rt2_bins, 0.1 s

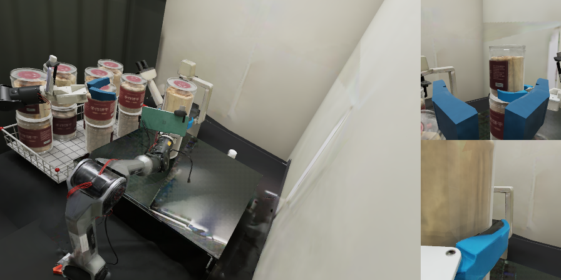R 530 -160 346, 92 38 10, 39 -92 -1, 107. L 374 28 422, 75 -61 25, -63 -77 -1, 119. Camera -252 -529 800, 84 21 -51, 39 -87 29

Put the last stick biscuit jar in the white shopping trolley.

0 122 137 128 129 128 132 76 129 128 128 127 126 126 0
